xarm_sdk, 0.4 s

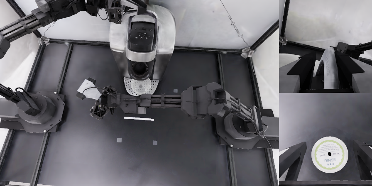R 54 178 59, 20 46 -87, 92 -39 0, 60. L 269 4 402, -4 -100 -5, -96 2 29, 24. Camera -160 -18 786, 36 3 -93, 7 -100 0
right.set_servo_cartesian([53.7, 177.7, 59.3, 179.7, -29.8, 67.4])
right.set_gripper_position(845)
left.set_servo_cartesian([269.5, 4.2, 401.9, 100.2, -72.6, -11.9])
left.set_gripper_position(341)

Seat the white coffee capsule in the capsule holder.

right.set_servo_cartesian([52.3, 174.4, 45.7, 179.3, -29.0, 67.4])
right.set_gripper_position(850)
left.set_servo_cartesian([269.5, 4.2, 401.9, 100.2, -72.5, -11.8])
left.set_gripper_position(335)
